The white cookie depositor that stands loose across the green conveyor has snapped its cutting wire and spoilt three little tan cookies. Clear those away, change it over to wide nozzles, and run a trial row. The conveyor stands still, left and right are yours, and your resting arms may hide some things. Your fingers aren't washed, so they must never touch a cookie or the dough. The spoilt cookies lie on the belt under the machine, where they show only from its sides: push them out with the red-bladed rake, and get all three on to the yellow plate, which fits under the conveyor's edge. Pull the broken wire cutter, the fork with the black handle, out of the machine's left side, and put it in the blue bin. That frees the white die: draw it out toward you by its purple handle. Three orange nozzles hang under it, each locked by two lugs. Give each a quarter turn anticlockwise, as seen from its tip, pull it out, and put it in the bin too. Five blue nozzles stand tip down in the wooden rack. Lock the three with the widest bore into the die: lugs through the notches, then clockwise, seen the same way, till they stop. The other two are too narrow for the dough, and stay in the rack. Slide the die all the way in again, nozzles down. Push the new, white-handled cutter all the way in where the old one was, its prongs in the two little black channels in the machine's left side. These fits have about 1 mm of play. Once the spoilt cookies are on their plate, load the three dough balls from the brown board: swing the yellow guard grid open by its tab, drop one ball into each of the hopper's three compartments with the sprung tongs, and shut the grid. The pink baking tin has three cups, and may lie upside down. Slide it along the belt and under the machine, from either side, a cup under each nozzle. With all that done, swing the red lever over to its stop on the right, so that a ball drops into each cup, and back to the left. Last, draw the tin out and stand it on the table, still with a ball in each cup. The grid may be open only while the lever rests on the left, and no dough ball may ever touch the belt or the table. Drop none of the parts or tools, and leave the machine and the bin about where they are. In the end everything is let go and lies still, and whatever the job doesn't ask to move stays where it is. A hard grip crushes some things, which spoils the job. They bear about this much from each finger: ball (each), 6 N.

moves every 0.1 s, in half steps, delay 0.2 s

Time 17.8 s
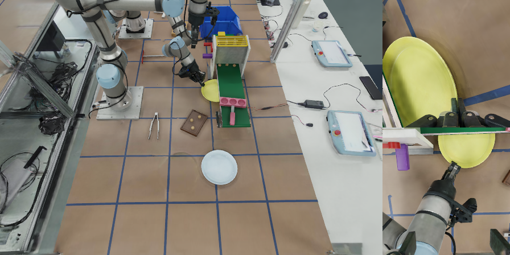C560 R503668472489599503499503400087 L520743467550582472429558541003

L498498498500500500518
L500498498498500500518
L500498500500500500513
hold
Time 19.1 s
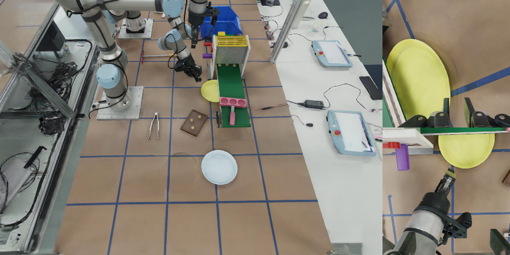C560 R503668472489599503499503400087 L513736470548583471428556541021

hold
hold
L504490524504498500500
L508462588508494504500
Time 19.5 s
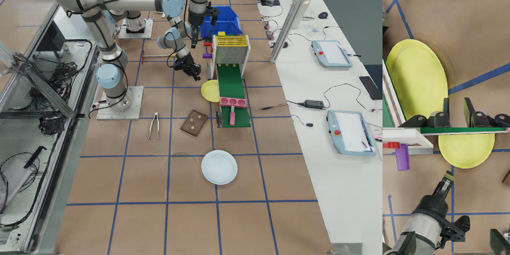C560 R503668472489599503499503400087 L512735472547583471427555541021

L501428674514490508500
L484404756520484512500
L482418722516488510500
L458420751518486512500
L440436743516486514500
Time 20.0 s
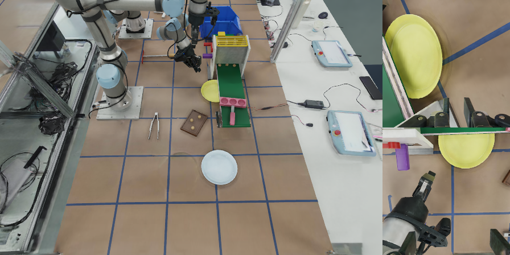C560 R503668472489599503499503400087 L512728489546586477424551541021

L438450711514488512500
L451468653510492510500
L466482593506494506500
L481492548
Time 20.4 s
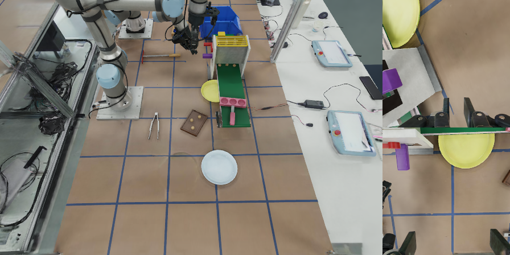C560 R503668472489599503499503400087 L506719518542590485420544540021

L492496522
L498498510
hold
hold
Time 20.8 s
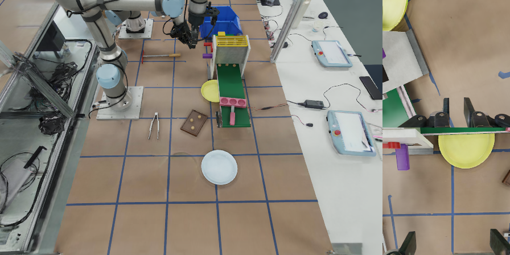C560 R503668472489599503499503400087 L503717526541591488418542539021

hold
L508504496498500502500
L526508490494500510500
L554514483484498522500
L588518476475494536500
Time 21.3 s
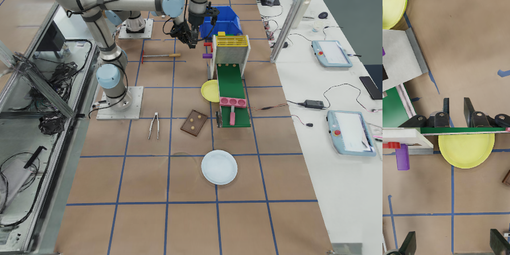C560 R503668472489599503499503400087 L503717527540591488418542539021

L620516476461490549500
L650506481449486557500
L676490493437482563500
L694470509429478563500
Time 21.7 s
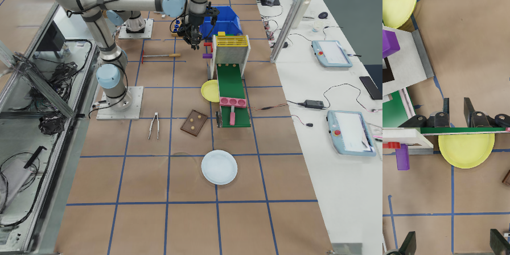C560 R503668472489599503499503400087 L512719524528594480412534533021

L705450529425474561500
L705434547423470555500
L693424561427470547500
L669426565437472537500
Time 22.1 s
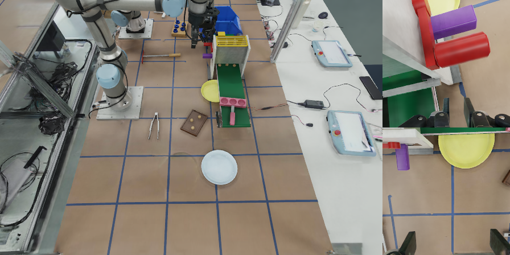C560 R503668472489599503499503400087 L534717524507590456403516519021

L629440556450476527500
L587458541468484517500
L550476525482490508500
L526488514490494504500
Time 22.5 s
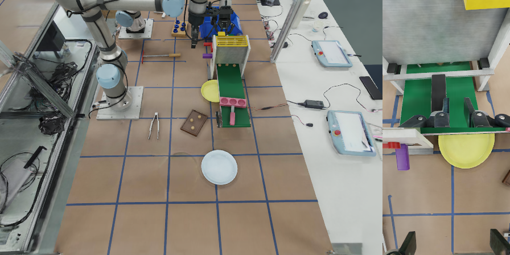C560 R503668472489599503499503400087 L555708531499575434400503504021

L514496506
L506500502
L504502500
hold
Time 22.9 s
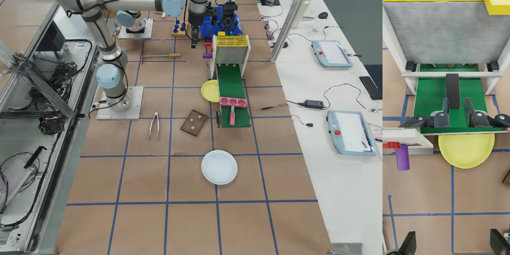C560 R503668472489599503499503400087 L559706534499571430400500501021

hold
hold
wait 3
R500500500500500500460 L498500500500502500524
R500500500500500500460 L498500500500502500524
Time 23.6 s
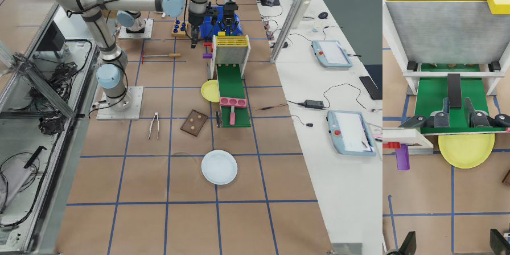C560 R503668472489599503499503400087 L560706534499571429400500501021

R500500500500500500460 L498500500500502500524
L498500500500500500524
R500500500500500500466 L500500500500500500515
R500500500500500500480
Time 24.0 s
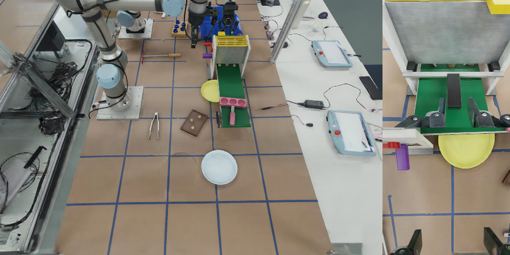C560 R503668472489599503499503400069 L560706534499571429400500501037

R500500500500500500493
R500500500500500500494
hold
hold
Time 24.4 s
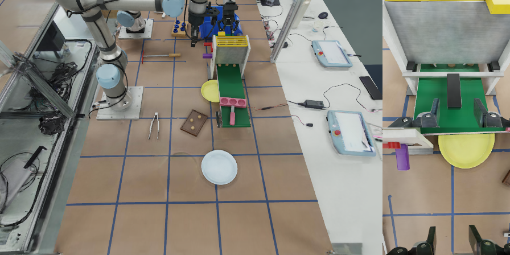C560 R503668472489599503499503400042 L560706534499571429400500501045

hold
R500502502500498500500
R500508510502490502500
R500516520504478504500
R499526534506464506500
R499538550508450508500
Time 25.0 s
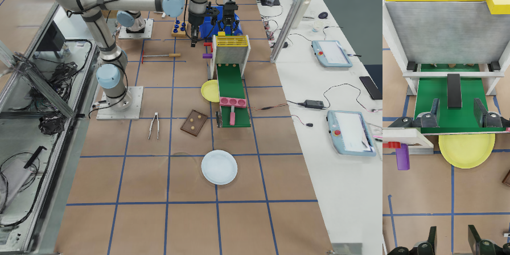C560 R503668472489599503500503400041 L560706534499571429400500501045

R495548564512436510500
R493558576514424512500
R489566586518414514500
R486574594520404514500
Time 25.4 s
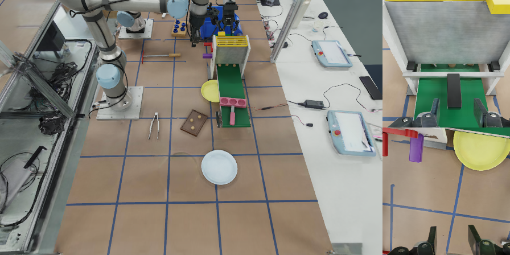C560 R503672477485599504519507402041 L560706534499571429400500501045

R480580602524398516500
R474584606526394516500
R468586609528392518500
R464586609530392517500
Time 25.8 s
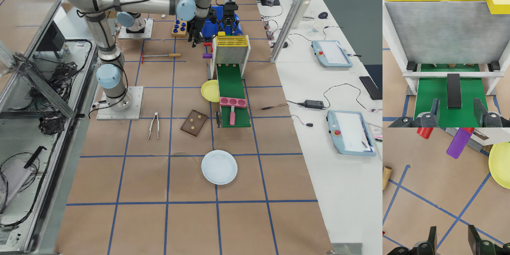C560 R501681488478597505554516417041 L560706534499571429400500501045

R460586605530396517500
R456584601530400517500
R454580595530406517500
R453574587528412516500
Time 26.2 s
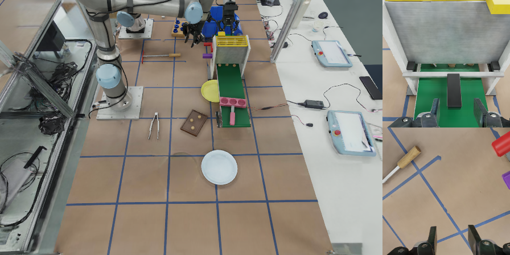C560 R498690499469595504580528446041 L560706534499571429400500501045

R457566577526422514500
R461556565524434512500
R467546553520446510500
R475532538516462508500
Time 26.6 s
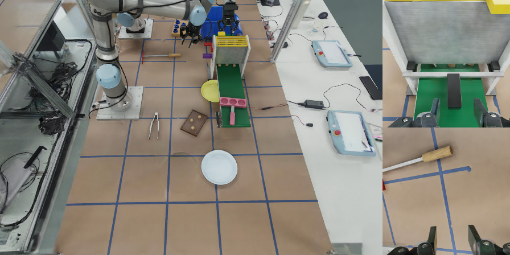C560 R491700511461592502591539488041 L560706534499571429400500501045

R484522524510474506500
R490512514506486504500
R494508508502492502500
R498504504
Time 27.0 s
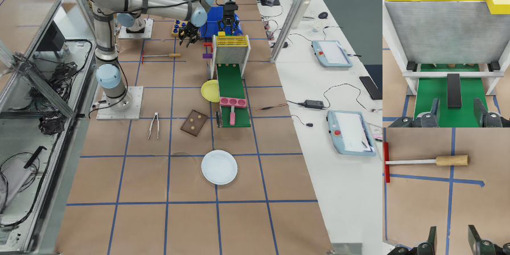C560 R488704516457590501590543508041 L560706534499571429400500501045

hold
hold
hold
R500500500500498500500
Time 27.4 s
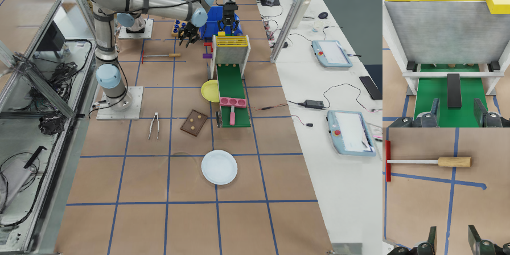C560 R488705517457590501590543510041 L560706534499571429400500501045

R498504504504494500500
R496508510508484500500
R494516518514472502500
R490522528520460502500
R489530534526448504500
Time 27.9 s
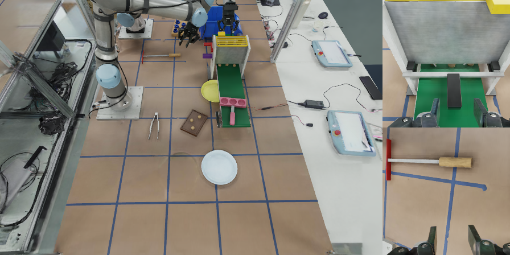C560 R488705517457590500589543512041 L560706534499571429400500501045

R485536542530438503500
R483540546534430503500
R481544552538424503500
R479548554540418503500
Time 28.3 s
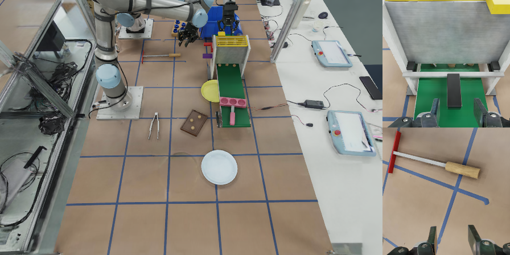C560 R486709521455589500584542535041 L560706534499571429400500501045

R475550558544414505500
R473552558544412505500
R471554559546412505500
R471552557544412505500
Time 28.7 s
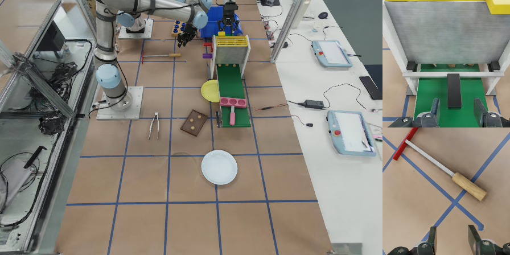C560 R484715528454589499565534567041 L560706534499571429400500501045

R471552555544416505500
R471548553542420505500
R471546549540426505500
R473540542536434505500
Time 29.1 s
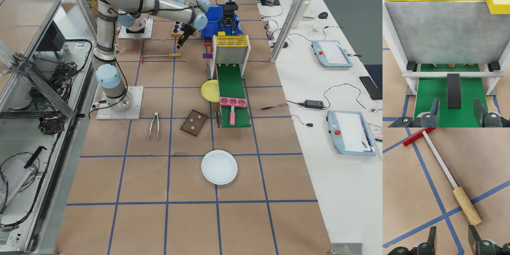C560 R480721535452588499535521591041 L560706534499571429400500501045

R477536536530444505500
R480528528524456504500
R486520520518468502500
R490512514512480502500
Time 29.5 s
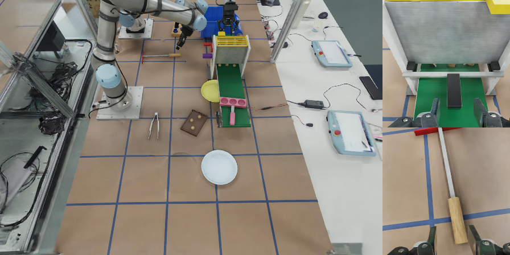C560 R477725539451587498510508599041 L560706534499571429400500501045

R494508508506488500500
R496504504504494500500
hold
hold
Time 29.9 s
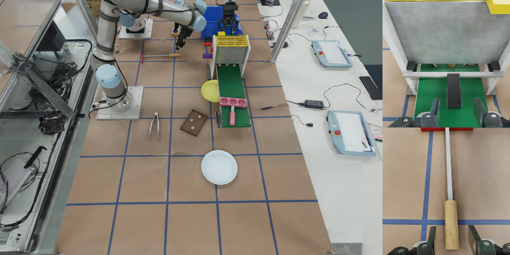C560 R476728542450587497496501600041 L560706534499571429400500501045

hold
hold
hold
hold
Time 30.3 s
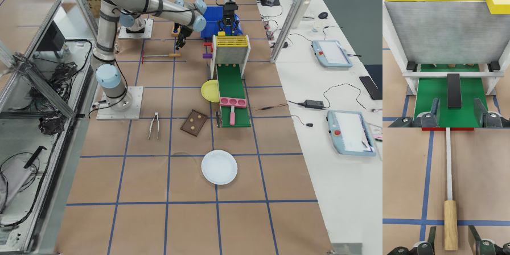C560 R475728542450587498495500600041 L560706534499571429400500501045

hold
R482534500
R444596501
R422626499
R428614499
R446582497
R468548499
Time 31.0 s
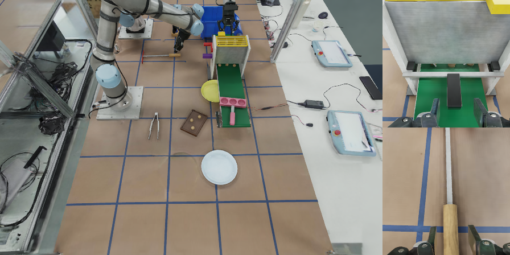C560 R471736542451587498496500600041 L560706534499571429400500501045

R484524498
R492512500
R496506500
R498504500
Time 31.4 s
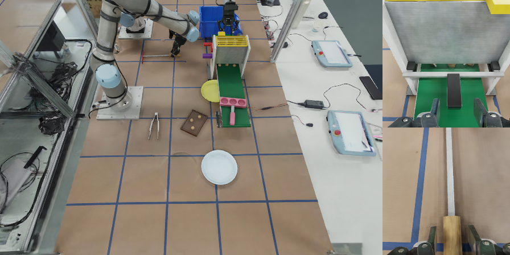C560 R466743542451587498496500600041 L560706534499571429400500501045

hold
hold
hold
hold
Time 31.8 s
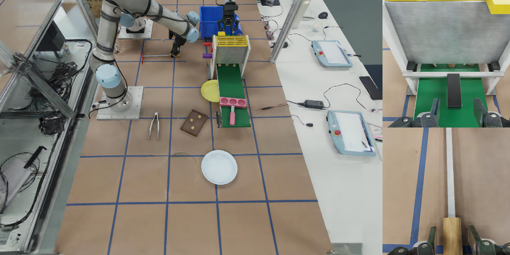C560 R465744542450587498495500600041 L560706534499571429400500501045

hold
R502498500500502500460
R502498500500502500460
R502498500500502500460
hold
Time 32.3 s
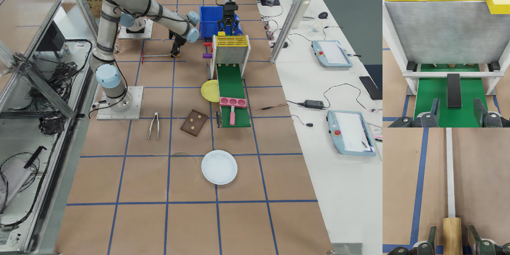C560 R465744542450587498495500600041 L560706534499571429400500501045

R500498500500500500470
R500498500500500500478
R500492500500500500478
R500484500500500500478
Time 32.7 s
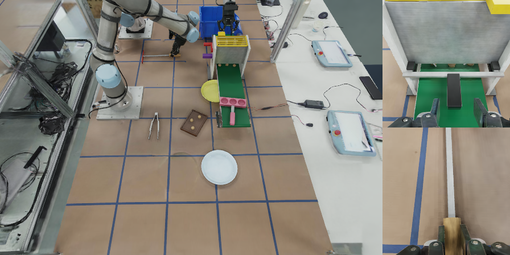C560 R465744542450587498496500600022 L560706534499571429400500501045

R500476500
R500472500
R500470500
R500468500
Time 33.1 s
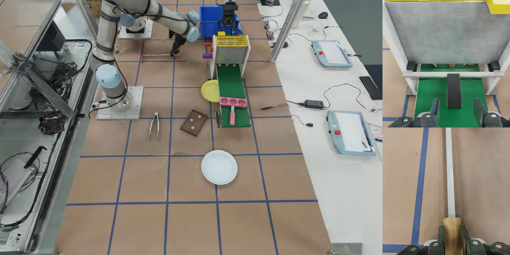C560 R465743542450587498496500600022 L560706534499571429400500501045

R500476500
R500484500
R500490500
R500496500
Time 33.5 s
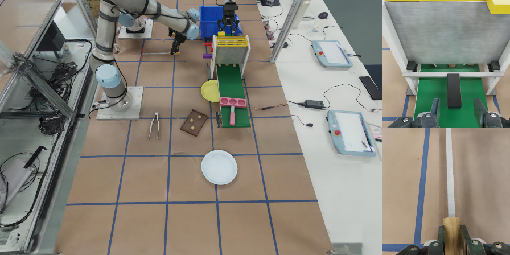C560 R466739542450587498496500600022 L560706534499571429400500501045

hold
hold
hold
hold
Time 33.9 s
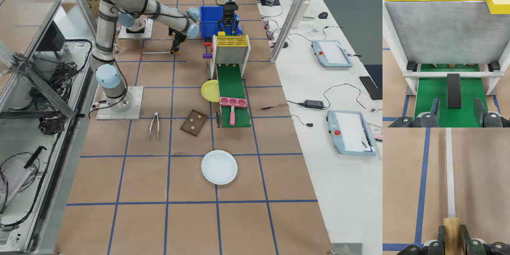C560 R466738542450587498496500600022 L560706534499571429400500501045

R506498494500502500490
R526486476500510500490
R553470447500524500490
R584448411500540498490
R612428370500556498490
R633410330500572496490
R642396292500586496490
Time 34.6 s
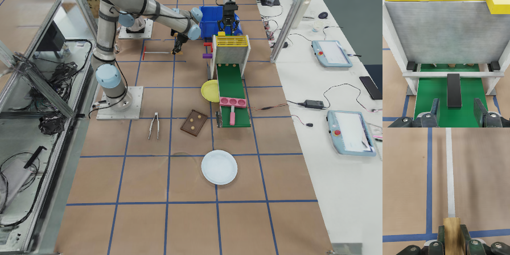C560 R471735536450587502505500600022 L560706534499571429400500501045

R609416328500570498490
R605410304500578498490
R594404280498584498490
R569422321498568498490
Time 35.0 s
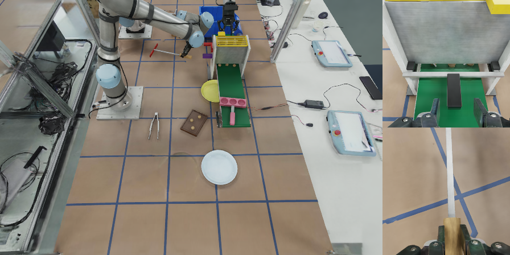C560 R488724515455588517535500594022 L560706534499571429400500501045

R562414291498578498490
R548410271498586498490
R533428315500570498490
R521422298500580498490
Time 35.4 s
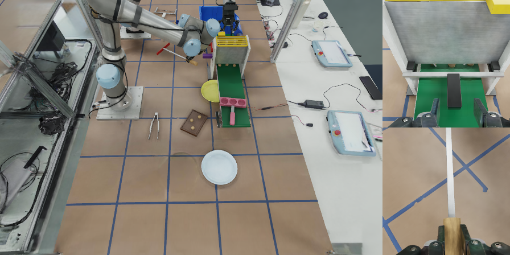C560 R497714494462588528559500581022 L560706534499571429400500501045

R506420290500584498490
R492418276500590498490
R478418276498592498490
R466426295498588498490
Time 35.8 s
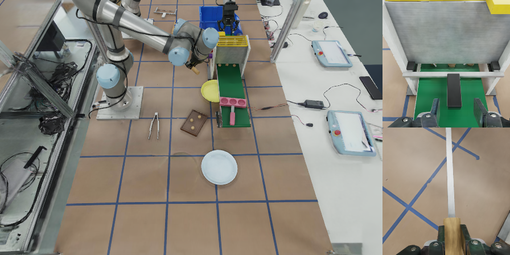C560 R501703466476589540585499553022 L560706534499571429400500501045

R461438323500578498490
R460450359500564498490
R468466401500548498490
R477478438500530500490
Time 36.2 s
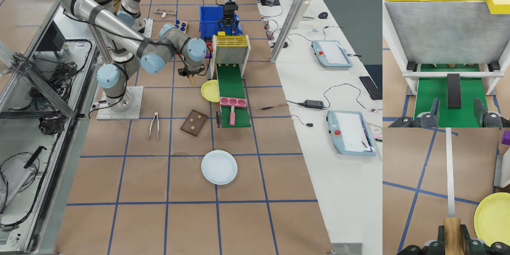C560 R498694441493589545598498519022 L560706534499571429400500501045

R485488466500518500490
R492494484500510500490
R496498492
hold
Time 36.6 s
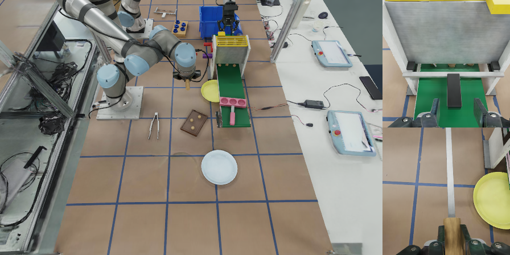C560 R495691432500589545600498504022 L560706534499571429400500501045

hold
R510502498
R538502493504500500490
R582504485510500500490
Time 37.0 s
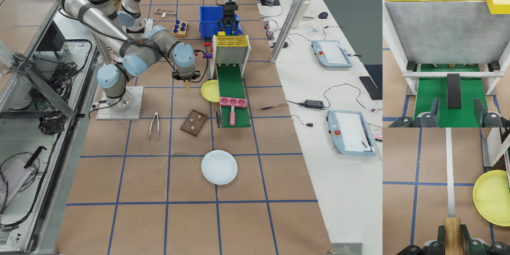C560 R495690431501589545600498502022 L560706534499571429400500501045

R636508478514500500490
R684522475520502500490
R724542474522502502490
R748568482526502502490
